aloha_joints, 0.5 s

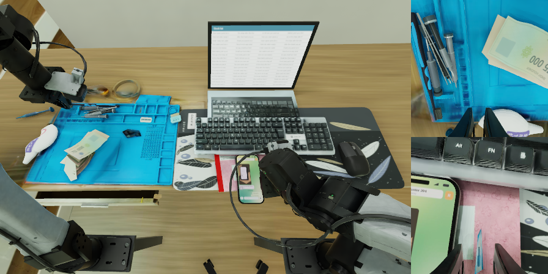R joints 45 65 26 -27 20 31, 205 -179 42, 52 3 -86, 14 -99 6, 26. L joints 17 117 109 -82 0 109, 372 409 141, -1 0 -100, -100 4 1, 11. Camera 55 0 564, 45 2 -89, 1 -100 -1
[0.288, 2.035, 1.897, -1.437, 0.001, 1.894, 0.11, 0.779, 1.131, 0.448, -0.463, 0.352, 0.546, 0.26]

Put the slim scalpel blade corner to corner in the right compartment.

[0.288, 2.035, 1.897, -1.437, 0.001, 1.894, 0.11, 0.791, 1.127, 0.382, -0.378, 0.365, 0.580, 0.18]
